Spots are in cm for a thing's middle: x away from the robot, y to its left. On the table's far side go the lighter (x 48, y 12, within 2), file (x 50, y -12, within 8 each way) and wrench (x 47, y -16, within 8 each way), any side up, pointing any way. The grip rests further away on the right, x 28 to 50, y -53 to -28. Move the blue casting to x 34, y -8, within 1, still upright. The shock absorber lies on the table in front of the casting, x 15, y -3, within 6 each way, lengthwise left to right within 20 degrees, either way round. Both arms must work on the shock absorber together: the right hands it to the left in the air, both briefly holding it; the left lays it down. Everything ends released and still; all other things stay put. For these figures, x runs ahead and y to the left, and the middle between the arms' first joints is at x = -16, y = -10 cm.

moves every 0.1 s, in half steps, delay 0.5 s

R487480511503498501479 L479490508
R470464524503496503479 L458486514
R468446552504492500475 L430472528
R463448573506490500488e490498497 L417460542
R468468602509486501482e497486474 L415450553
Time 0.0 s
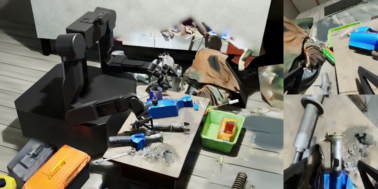C535 R513786588552584483520469407099e413771589 L555784695588538471458530414099e449777754

R470486625508478505489 L415448553
R473500623506476511485 L420448560
R483502620505476509491e567448432 L422450565
R493502618505476507487 L429454567
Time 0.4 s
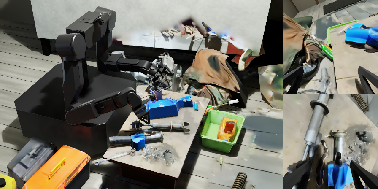C535 R508778594550586486521473406064e414770587 L543781699587540471457530415099e440775759

R489514624507476508492 L434458563
R489520626508476510491 L448474549
R493520631511478511495e586498530 L461486538
R498522625508480510500 L482494520
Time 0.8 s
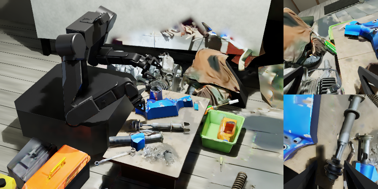C535 R504778616547588498530482406046e417766581 L529774709587540470457529415099e426768769

R498528620506482511500 L495496510
R494534622507484512500e564516568 L501496504
R498532616504484509500 L503496503
R502532591501488508500 L503496501
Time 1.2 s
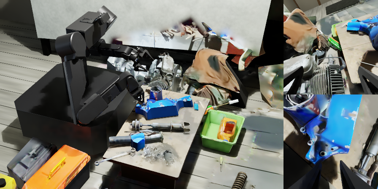C535 R502779642542590511545490411030e433763582 L516768720587539470457530415099e412756779

R498534575500492506500 L503496503
R498528535498496505500e524496519 L503496501
R493518511e519490499
R497508499
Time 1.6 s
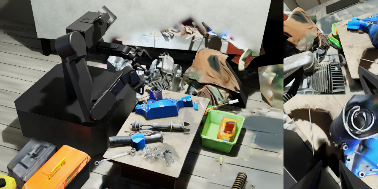C535 R501784666534592520555498417030e445765592 L515768721587540471457530415099e410754781

R501504497
R499506498
R499508496
R499506498
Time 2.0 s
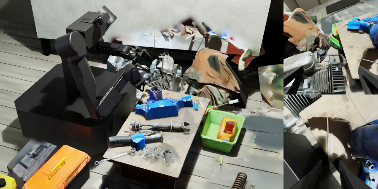C535 R501787677532592523558500419030e450766600 L515768722587539471458530415099e410754781

hold
hold
hold
hold
